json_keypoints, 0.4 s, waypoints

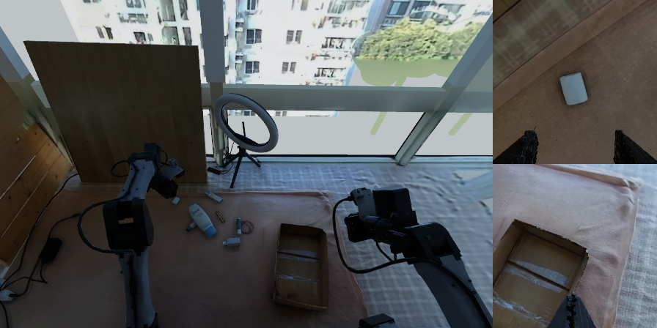R 262 -254 278, 60 15 -78, 22 -98 -2, 2. L 507 341 91, 21 -14 -97, -61 -79 -1, 49. Camera -89 73 902, 68 -4 -73, -3 -100 3
{"right": {"points": [189.8, -271.3, 372.3, 259.8, -242.8, 278.5, 264.7, -264.5, 278.1]}, "left": {"points": [481.7, 358.3, 206.6, 485.6, 313.6, 90.0, 527.8, 368.5, 91.0]}}

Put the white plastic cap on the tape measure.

{"right": {"points": [189.6, -271.4, 372.1, 259.6, -242.9, 278.2, 264.4, -264.7, 277.9]}, "left": {"points": [493.5, 346.1, 149.5, 508.2, 302.9, 33.4, 533.4, 366.6, 33.1]}}
